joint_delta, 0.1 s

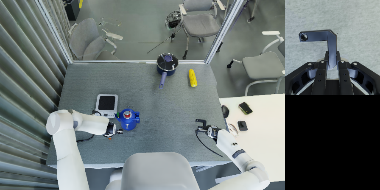R joints -31 -56 60 -82 8 27 36, 409 -417 66, 42 -6 -90, -19 -98 -3, 18. L joints -97 19 -144 -101 73 30 4, 384 168 113, 23 -3 -97, 8 100 -1, 35. Camera 45 15 1211, 48 -3 -88, -3 -100 1

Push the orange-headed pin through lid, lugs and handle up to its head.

R526504491418513572443482 L533504469541457464460499
